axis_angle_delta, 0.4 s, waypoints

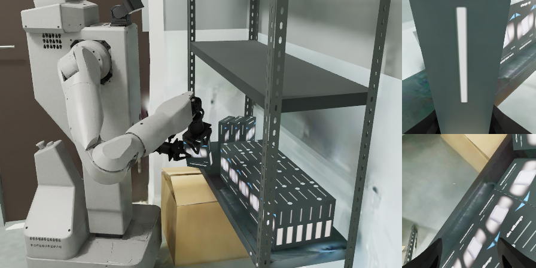R 416 -85 244, 14 31 -94, 52 79 34, 54. L 339 171 109, 96 -26 -7, -27 -93 -25, 37. Camera 599 -1686 889, -11 93 -34, 99 11 0

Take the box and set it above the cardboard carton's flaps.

right position: 0.2 -0.3 0.0; rotation: -0.31 0.95 0.04 0.4; gripper: 5.6
left position: 3.3 8.9 -1.0; rotation: -0.36 0.05 0.93 23.1; gripper: 2.2
